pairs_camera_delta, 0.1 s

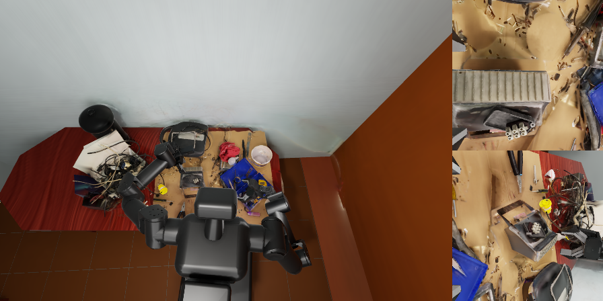R 74 238 1312, -83 0 56, 30 -84 45, 107. L -279 114 1420, 27 61 74, 13 74 -66, 81. Camera 1461, 1 -47 -89

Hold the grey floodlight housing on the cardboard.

R: position x=+0 y=+0 z=+0 rotation rx=+0.0 ry=-0.1 rz=+0.0 | L: position x=+2 y=+2 z=+1 rotation rx=-0.1 ry=+0.2 rz=+0.1 grip=-1
